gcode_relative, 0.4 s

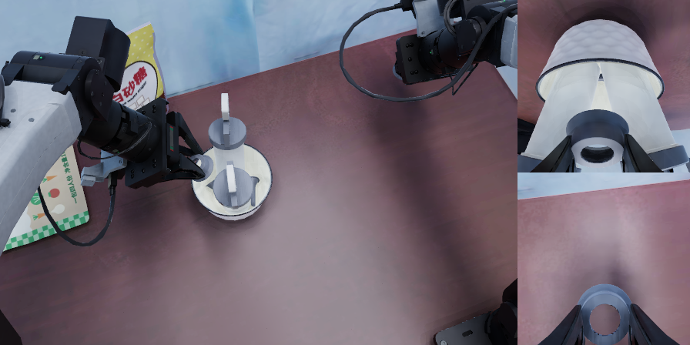R 411 -351 90, 48 -4 -88, -11 -99 -2, 31. L 344 22 126, -16 -57 -81, 97 -25 -1, 31. Camera 49 37 710, 39 -14 -91, -34 -94 0

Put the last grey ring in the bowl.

T1 G91 G1 X-15.1 Y45.3 Z4.2 A6.3 B3.6 C0.4 S20.5
T2 G91 G1 X-1.2 Y-4.2 Z-19.7 A0.1 B0.2 C-0.1 S19.9
